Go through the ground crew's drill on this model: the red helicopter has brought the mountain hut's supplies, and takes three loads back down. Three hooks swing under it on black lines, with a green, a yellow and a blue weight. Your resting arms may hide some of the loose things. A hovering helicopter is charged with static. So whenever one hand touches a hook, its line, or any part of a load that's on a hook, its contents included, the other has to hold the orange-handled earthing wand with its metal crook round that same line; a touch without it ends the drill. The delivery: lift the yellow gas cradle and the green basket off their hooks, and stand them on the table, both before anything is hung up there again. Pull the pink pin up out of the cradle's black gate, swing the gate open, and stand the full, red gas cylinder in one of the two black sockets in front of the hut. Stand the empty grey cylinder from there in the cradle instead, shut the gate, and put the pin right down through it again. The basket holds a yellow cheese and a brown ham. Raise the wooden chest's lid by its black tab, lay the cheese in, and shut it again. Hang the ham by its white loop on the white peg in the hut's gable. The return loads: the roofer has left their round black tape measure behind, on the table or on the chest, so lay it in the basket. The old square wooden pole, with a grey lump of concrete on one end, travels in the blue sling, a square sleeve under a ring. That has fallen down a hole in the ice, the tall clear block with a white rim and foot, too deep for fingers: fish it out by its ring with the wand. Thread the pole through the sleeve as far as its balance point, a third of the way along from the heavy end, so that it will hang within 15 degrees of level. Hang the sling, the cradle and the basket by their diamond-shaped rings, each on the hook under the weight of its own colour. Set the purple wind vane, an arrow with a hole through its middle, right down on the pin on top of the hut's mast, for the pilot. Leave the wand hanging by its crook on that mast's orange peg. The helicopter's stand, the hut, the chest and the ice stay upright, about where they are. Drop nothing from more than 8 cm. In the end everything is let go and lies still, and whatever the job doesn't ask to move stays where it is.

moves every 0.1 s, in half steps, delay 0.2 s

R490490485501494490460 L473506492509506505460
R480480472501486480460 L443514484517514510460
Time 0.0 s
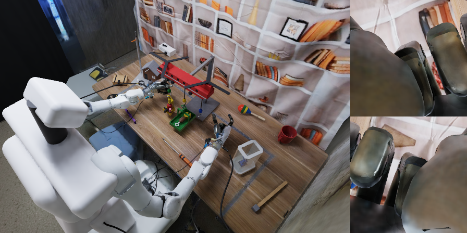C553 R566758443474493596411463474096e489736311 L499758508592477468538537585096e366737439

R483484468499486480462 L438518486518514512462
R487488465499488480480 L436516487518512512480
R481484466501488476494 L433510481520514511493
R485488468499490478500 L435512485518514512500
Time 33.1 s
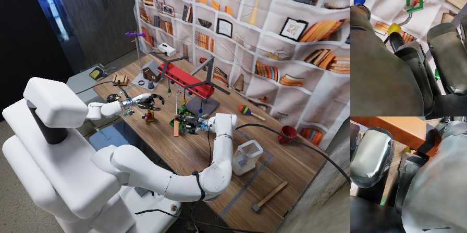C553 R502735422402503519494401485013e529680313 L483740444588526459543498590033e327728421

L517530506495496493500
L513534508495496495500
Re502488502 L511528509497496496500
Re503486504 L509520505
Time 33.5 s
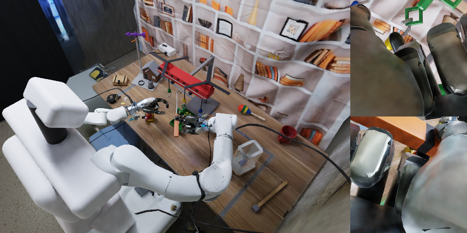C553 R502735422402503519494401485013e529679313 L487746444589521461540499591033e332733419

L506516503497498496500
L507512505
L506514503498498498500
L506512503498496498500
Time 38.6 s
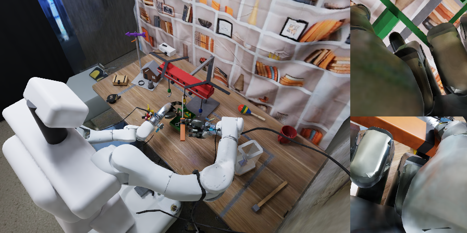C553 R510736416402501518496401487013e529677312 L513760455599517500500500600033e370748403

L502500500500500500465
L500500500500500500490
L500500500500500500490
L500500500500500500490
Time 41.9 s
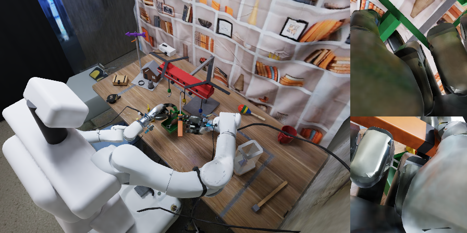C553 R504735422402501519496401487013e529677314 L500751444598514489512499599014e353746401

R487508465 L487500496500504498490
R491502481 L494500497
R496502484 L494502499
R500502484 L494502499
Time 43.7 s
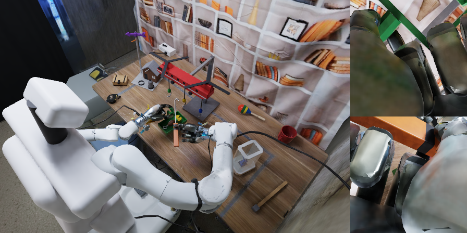C553 R503736408401507510491402481013e527676303 L496751442598514485516498599014e347744403

R551472489525480478491 L486472500500506500490
R551472489523480477491 L472446500500512500490
R531480494514488486491 L476456503502508500490
R528480498513492488491 L472460504502506500490
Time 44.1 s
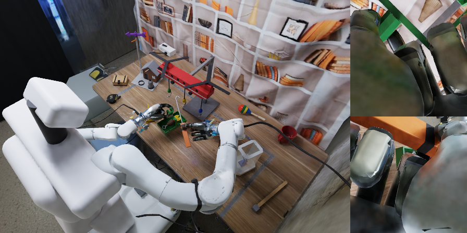C553 R514731405403523496480410461013e527674302 L493745442597513480520498598014e343742404

R532480496516488484491 L462456501500508502490
R538476495518488481491 L458448504502508500490
R536474495518490481491 L452450507500506500490
R538476495518490481491 L445454510500506500490
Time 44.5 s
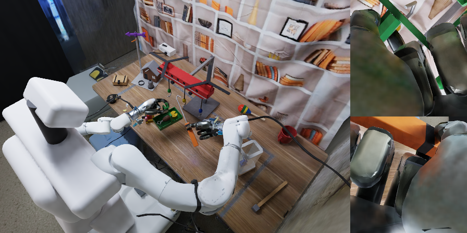C553 R518728404406533491475416452013e526673301 L487737443596513475525498597014e335738407

R536476495516490482491 L447458511
R538476497515490480491 L446464520502504502490
R540474497517490479491 L443468524
R538474497518490481491 L444470530
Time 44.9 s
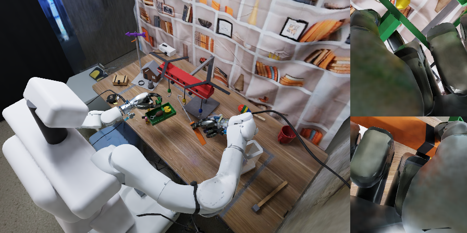C553 R526724402413548487468427439013e526671298 L476728445595513471529499596014e324729408

R538474495517492479491 L445478538
R540474495517492477491 L443484544
R538474497515492478491 L448488546
R538474497515492478491 L448496550
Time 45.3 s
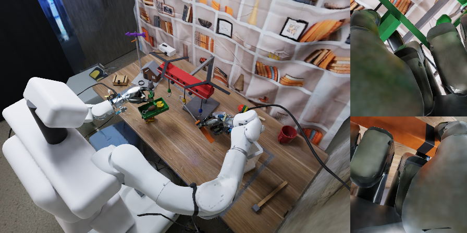C553 R532721401421560488464438430013e525670297 L466723451595513471530499596014e316722408

R540472497517494477491 L447502556
R540474497515496478491 L449506557500496502490
R540474497515494478491 L452508559500494502490
R540472497515494476491 L452512559500494502490
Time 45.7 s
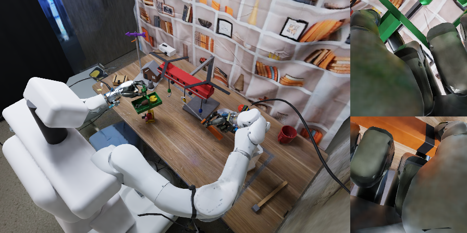C553 R539717400432573490459451423013e524669294 L457722460595513471529498596014e311716405

R540474497515496476491 L453516557502494502490
R540474497515496476491 L453520555502494502490
R540474495513494476491 L451526555500494502490
R538474495513496476491 L453526553498492502490
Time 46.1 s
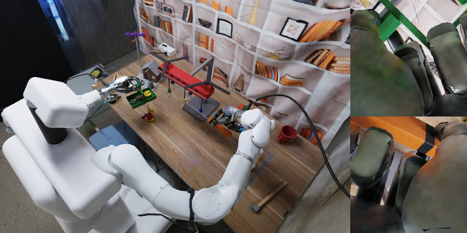C553 R547712399447585495456468416013e522668291 L447724472596513475526498597014e309714403

R540474497513496476491 L452532551498490502490
R542474494513496474491 L452538549500492500490
R540476497511496474491 L456540544500492500490
R540476495511498474491 L457544542500490502490
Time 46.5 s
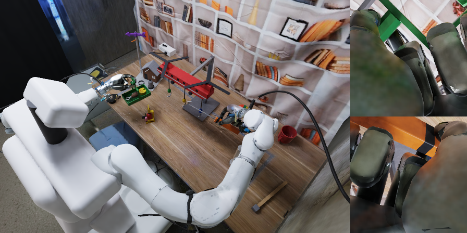C553 R554709398461592500455481413013e521667289 L439729480597513479522498598014e308714401

R540476495510498472491 L459548540500490500490
R537476493509496475491 L461548538498490500490
R536480495509496475491 L466556531498490500490
R539484493508498473491 L469562526500492500490
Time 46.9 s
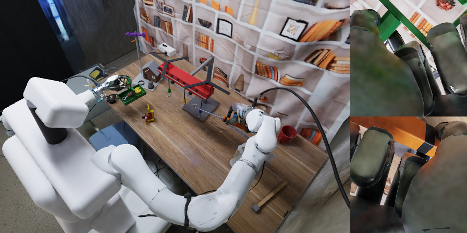C553 R561705397479598505455495411013e520667287 L431738488598513485515498599014e310716400

R535486493507498477491 L471562526498492500490
R535490491505498477491 L479566521498492500490
R539488491506498473491 L488570514
R533486493507496475491 L491572509498496500490
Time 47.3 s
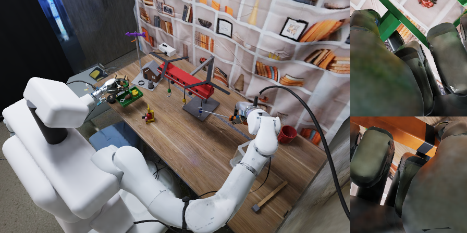C553 R569702396497600509458507410013e518669285 L425749492599513490510498599014e313720399

R539490491504496471491 L495570507
R549488489503496463491 L501570504500496500490
R549484489503496461491 L503558504
R545488488503494463491 L502540502
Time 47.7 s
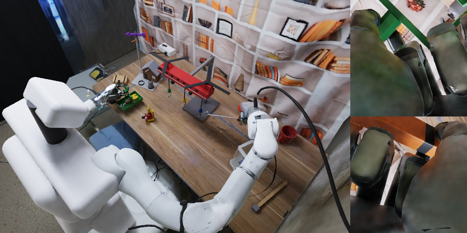C553 R578700394521597512464519409013e517671284 L424763493599514493508497600014e318725400

R541490488501492462491 L500524502
R541494488499494462491 L500522502
R537496491497494464491 L502516502
R533498491497492464491e493534493 L502512502
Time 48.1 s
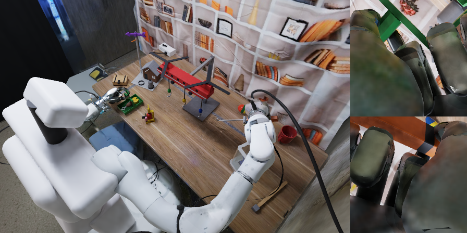C553 R588697392547587513474528408013e515674281 L424768493599513493507498600014e321729401

R531500492495490462491e496554499 L502506500
R525498494497488464491
R524494497497488464491 L500502500500500500526
R524498495495488464491e495560505 L500502502500500500526
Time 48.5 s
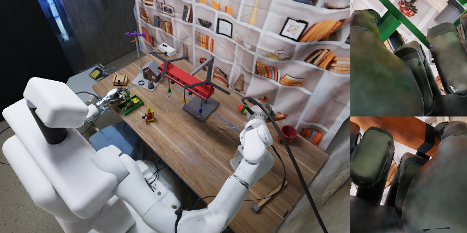C553 R596698389569571513489529405013e513681281 L424770493599514493507498600014e322729401

R518504496493488465491e493566509 L500502502498500500518
R514500500495486466491 L500506502
R505492503499490480491 L500506498
R504502499496492482491 L500506498
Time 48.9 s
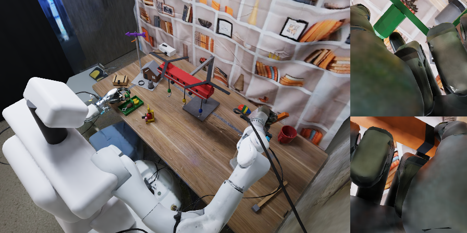C553 R602698387585551516504524403013e512690281 L424769494599513493507498600033e322729401

R512504496492490473491e490530497 L500506498
R506506499495492480491e490532501 L500506500
R499508504496488482491 L500508500
R506504499492486473491 L500508498
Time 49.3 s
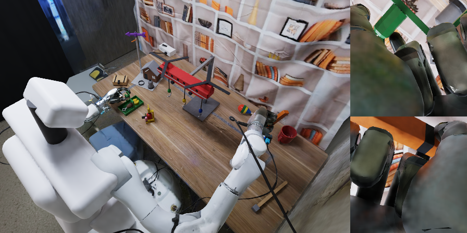C553 R604700387590539519513519403013e510694280 L424769494599513493507498600033e322729401

R502508498493490481491 L500506498
R496514501491488479491 L500506500
R500512500488484469491 L498508500
R496512501494490483491 L498508500
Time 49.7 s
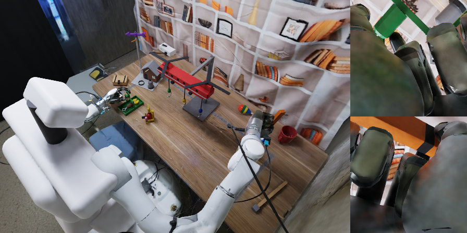C553 R605700386594521526525507404013e507697277 L425769494599513493507498600033e322729401

R496510501e494512499 L500508500
Re499510504 L500506500
R500492502 L500506500
R498494502 L500506500
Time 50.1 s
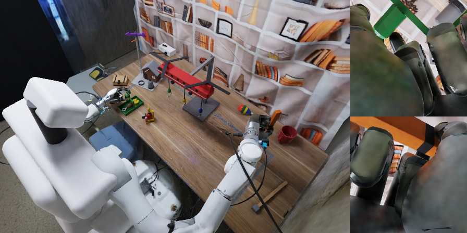C553 R605703386594518528528504404013e505698276 L424769494599513493507498600033e322729401

R498496502 L500506500
R500496500 L500506498
R502496500 L500504498
R502496500
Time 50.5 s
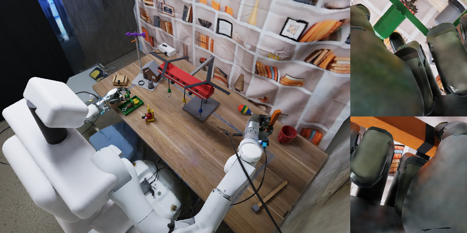C553 R605702387594518529528505404013e505698276 L424770494599513493507498600033e322729401

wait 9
R496506499500498498491 L480498503
R494512497 L460496503
R490520497502496500491 L447496507
R490520497 L447496507
R494546497 L466498505
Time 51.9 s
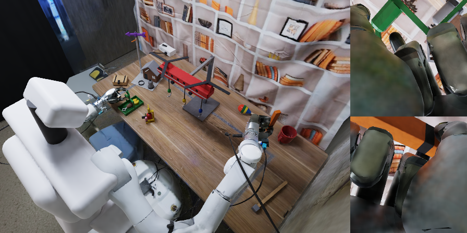C553 R604703386594516530530505405013e504700275 L419769494599513493508499600033e320728401

R496568501 L486500504
R494564503
R494566501 L496498503
R498570500 L496498503
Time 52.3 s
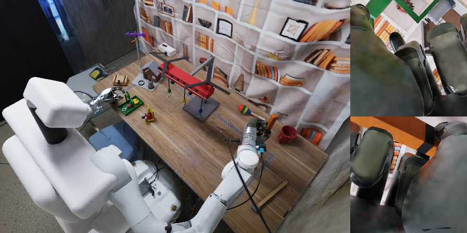C553 R604713386594515531530505405013e501704275 L415769494599513493507499600033e318726400

R496566499
R494568499
R496570501
R496564501
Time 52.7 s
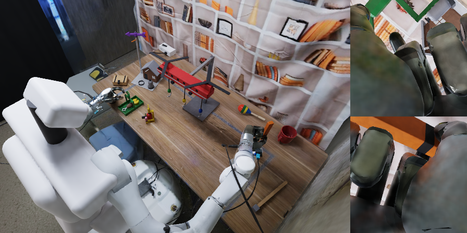C553 R604722386594515531530505405013e499707275 L415768494599513493507499600033e318726401

R496548499
R498532500
R498534500e498500498
R496536501e498498498
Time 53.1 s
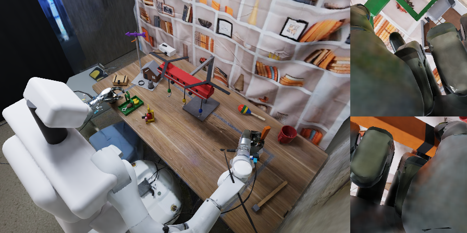C553 R604732386594516531530505405013e498710275 L414768494599513493507498600033e318726401

R498536498
R498536498
R490524497
R481510495
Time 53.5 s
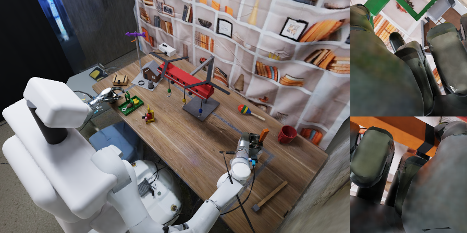C553 R604737386594516531530505405013e497710275 L414768494599513493507498600033e318726401

R481496495
R483492496
R483490496
R483490496
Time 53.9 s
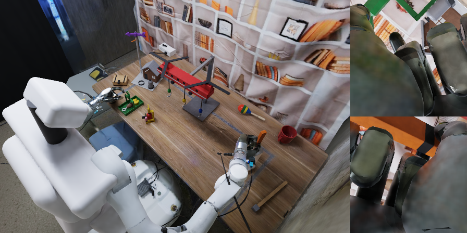C553 R601737385594516531530505405013e495710273 L414768494599513493507498600033e318726401

R487488496
R492486497
R496482499
R498480500
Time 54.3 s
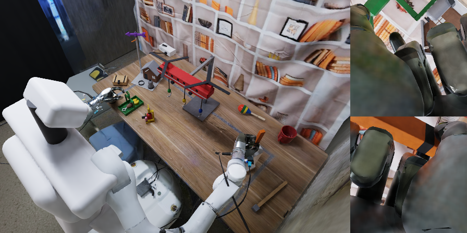C553 R599735384594516531530505405013e494710272 L414768494599513493507498600033e318726401

R498458500
R498436500
R500440502
R502438502
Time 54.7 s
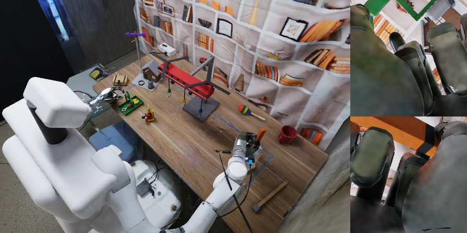C553 R599727384594517531530506405013e496707271 L414768494599513493507498600033e318726401

R500432500
R500436502e513472494
R500436502e514470496
R500434500
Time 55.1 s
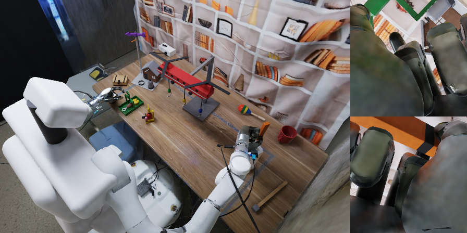C553 R599715384594517531530506405013e498703271 L414768494599513493507498600033e318726401

R500444500
R502436500
R498432500
R500438502
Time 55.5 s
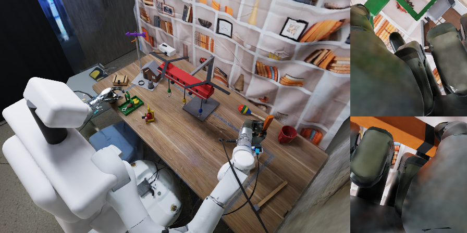C553 R599707384594518531530505405013e500699271 L414768494599513493507498600034e318726401

R502438502
R500444500
R504440499
R504462497
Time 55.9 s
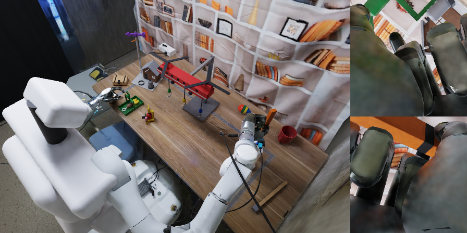C553 R598695385593517531531505405013e503695272 L414768494599513493507498600034e318726401

R502470498e510502511
R500474500e510504513
R499468504
R498472502
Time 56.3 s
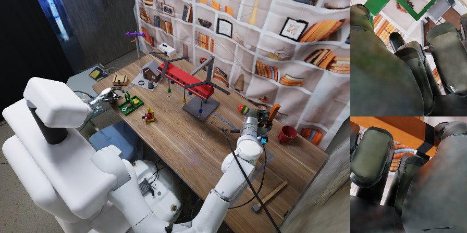C553 R599689384594517530530505405013e505692273 L414768494599513493507498600034e318726401

R500480500
R502482500
R502482500e508506511
R500484498e508508513
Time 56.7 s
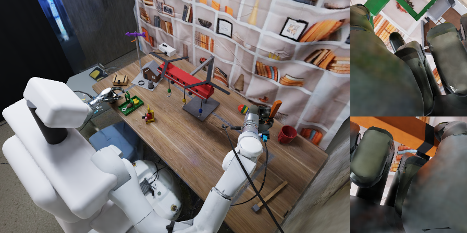C553 R599684385594517531531505405013e506692274 L414768494599513493507498600034e318726401

R496484503
R497488505
R498496502
hold
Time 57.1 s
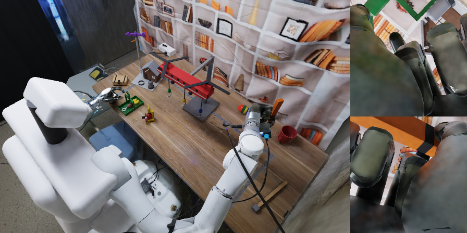C553 R599682384594516531530505405013e507692275 L414768494599513493507498600034e318726401

hold
hold
hold
hold
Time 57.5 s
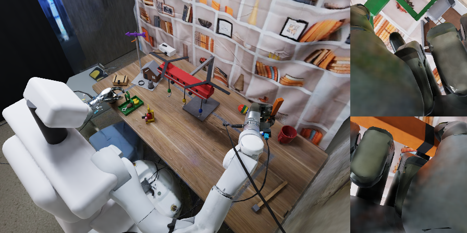C553 R599682384594516531530505405013e507692275 L414768494599513493507498600034e318726401

hold
hold
hold
hold
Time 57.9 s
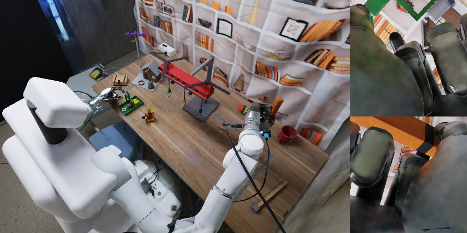C553 R599682384594516531530505405013e507692275 L414768494599513493507498600034e318726401

hold
hold
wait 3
R474498500
R447494499
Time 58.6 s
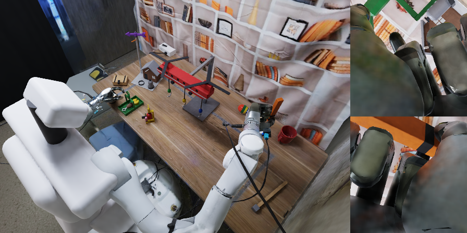C553 R599682384594516531530505405013e507692275 L414768494599513493507498600034e318726401

R428492508498500500491
R427490512
R437490513498500500491
R440492518498500500491
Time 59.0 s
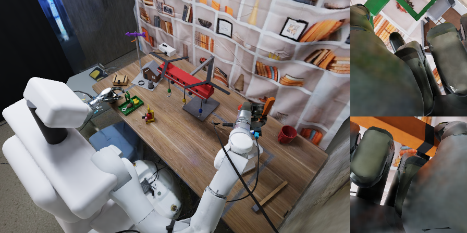C553 R587681385594518530529504404013e506695275 L414768494599513493507498600034e318726401

R439494525496502499491
R445496526
R446504532498500498491
R443512538498502500491
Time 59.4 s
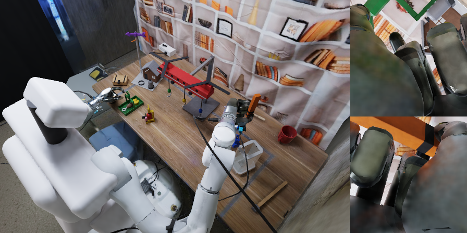C553 R575681389594519528528503404013e506695275 L414768494599513493507498600034e318726401

R448512535
R450518535498500500491
R447526538
R450528533496500501491
